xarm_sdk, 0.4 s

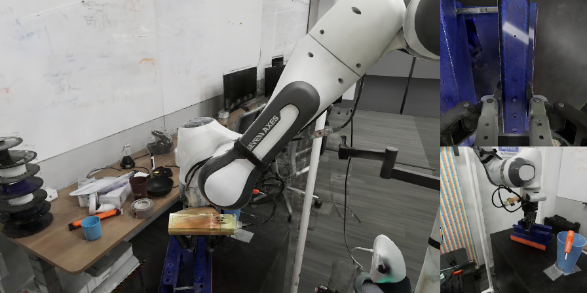R 497 69 70, 0 0 -100, -86 -50 0, 27. Camera 192 527 581, 45 -81 -37, -88 -48 0
arm.set_servo_cartesian([497.2, 69.1, 70.1, -180.0, 0.1, -59.8])
arm.set_gripper_position(257)

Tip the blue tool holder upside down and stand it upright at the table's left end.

arm.set_servo_cartesian([499.4, 70.6, 72.9, -180.0, 0.0, -59.8])
arm.set_gripper_position(3)
